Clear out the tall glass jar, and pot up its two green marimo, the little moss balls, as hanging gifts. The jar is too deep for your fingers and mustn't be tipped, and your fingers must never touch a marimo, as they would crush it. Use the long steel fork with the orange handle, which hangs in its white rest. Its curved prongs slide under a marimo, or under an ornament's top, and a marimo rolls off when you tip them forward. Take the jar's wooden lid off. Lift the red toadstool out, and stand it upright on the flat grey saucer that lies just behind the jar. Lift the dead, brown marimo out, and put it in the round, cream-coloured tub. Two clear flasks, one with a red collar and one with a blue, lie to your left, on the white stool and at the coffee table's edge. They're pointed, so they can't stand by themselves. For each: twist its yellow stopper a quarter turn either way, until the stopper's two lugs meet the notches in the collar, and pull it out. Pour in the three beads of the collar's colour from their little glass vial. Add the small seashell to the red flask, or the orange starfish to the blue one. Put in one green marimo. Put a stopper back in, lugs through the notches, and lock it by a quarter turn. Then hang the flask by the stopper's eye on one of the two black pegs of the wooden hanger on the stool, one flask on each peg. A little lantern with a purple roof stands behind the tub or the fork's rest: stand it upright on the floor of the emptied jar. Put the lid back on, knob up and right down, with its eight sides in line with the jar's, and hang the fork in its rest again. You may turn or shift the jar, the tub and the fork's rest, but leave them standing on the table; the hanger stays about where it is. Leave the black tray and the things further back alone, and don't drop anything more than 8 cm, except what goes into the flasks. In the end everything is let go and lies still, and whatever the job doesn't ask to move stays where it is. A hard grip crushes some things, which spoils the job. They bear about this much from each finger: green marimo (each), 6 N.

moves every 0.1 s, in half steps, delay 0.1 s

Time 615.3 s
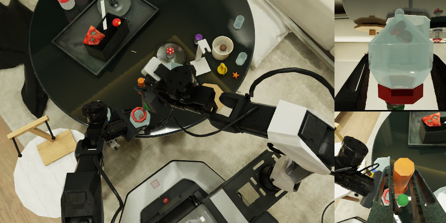C574 R485669319418543538548514587016 L484727314565558549439501579066

R480492483498478503490
R482496487498482503490
R482496481496476505490
R480498483496478505490
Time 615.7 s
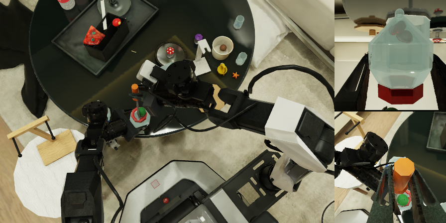C574 R482668314412542521530517594016 L484727314565558549439501579066

R490504500495490504490
R496508509495496504490
R499510512495498504490
R500512510493498502490
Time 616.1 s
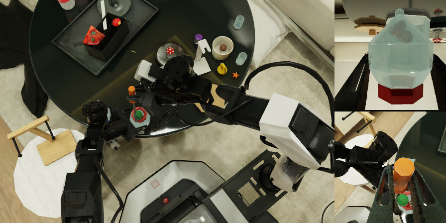C574 R480669313409540512522521595016 L484727314565558549439501579066

R500514510492498501490
R499512512492500501490
R500506507
hold
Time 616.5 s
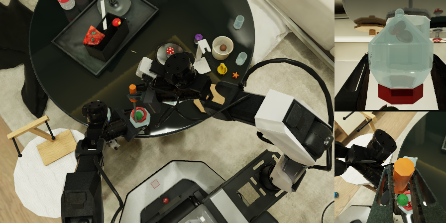C574 R480671315409540509520525595016 L484727314565558549439501579066

hold
hold
hold
R498502506496500502490
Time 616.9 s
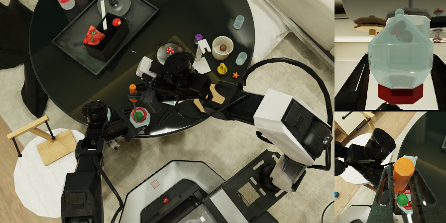C574 R480672315409540509521526594016 L484727314565558549439501579066

R499508512490500503490
R502512517489500504490
R503516520489500502490
R503516520489502502490
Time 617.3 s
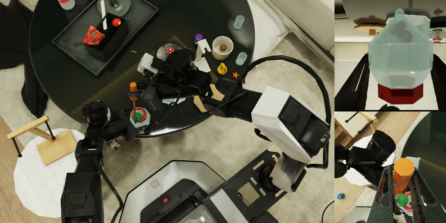C574 R480672317408538507519531593016 L484727314565558549439501579066

R501514518489502502490
R503512522485500504490
R505516526482500504490
R506518535480502503490
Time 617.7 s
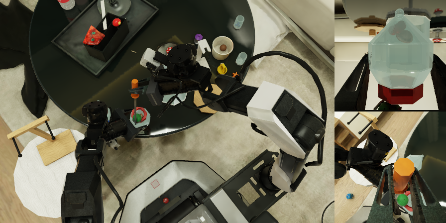C574 R481675320407537502518541589016 L484727314565558549439501579066

R505514534480502503490
R505512534481502506490
R506512532481502506490
R504514531482500504490
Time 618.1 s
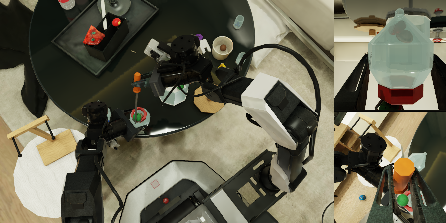C574 R482677326406534497517554582016 L484727314565558549439501579066

R505514526485500504490
R503510522489502502490
R502506514493502500490
R500504510493500502490
